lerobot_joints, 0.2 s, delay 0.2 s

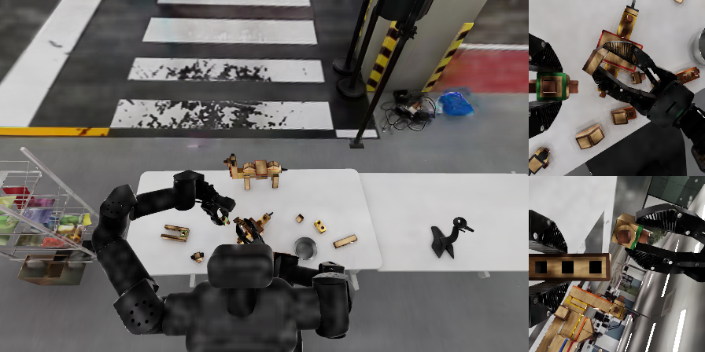R joints -26 -24 83 -66 -9 -26 -46, 441 25 150, 88 47 0, 43 -81 39, 31. L joints -100 39 -120 -97 26 16 -55, 435 111 224, -13 -24 -96, -87 50 0, 31. Camera -94 -38 1429, 53 -4 -85, -4 -100 2
{"right_j1.pos": -26.3, "right_j2.pos": -23.7, "right_j3.pos": 83.4, "right_j4.pos": -66.1, "right_j5.pos": -8.7, "right_j6.pos": -26.4, "right_j7.pos": -46.2, "right_grip.pos": 32, "left_j1.pos": -100.3, "left_j2.pos": 39.0, "left_j3.pos": -119.6, "left_j4.pos": -97.4, "left_j5.pos": 26.5, "left_j6.pos": 16.3, "left_j7.pos": -54.6, "left_grip.pos": 32}

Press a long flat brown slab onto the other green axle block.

{"right_j1.pos": -26.3, "right_j2.pos": -23.7, "right_j3.pos": 83.4, "right_j4.pos": -66.1, "right_j5.pos": -8.8, "right_j6.pos": -26.5, "right_j7.pos": -46.3, "right_grip.pos": 17, "left_j1.pos": -94.3, "left_j2.pos": 27.6, "left_j3.pos": -117.4, "left_j4.pos": -77.2, "left_j5.pos": 14.2, "left_j6.pos": -14.4, "left_j7.pos": -64.4, "left_grip.pos": 17}
